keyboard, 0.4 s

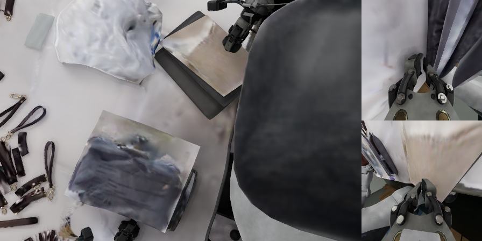R 151 840 423, -44 77 -46, 51 63 58, 0. L -151 922 -124, 31 64 71, 26 -77 58, 0. Camera 944, 0 98 21, 100 0 0

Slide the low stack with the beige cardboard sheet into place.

R> d14 r3 w51 e2 l1 L> a10 w3 e1
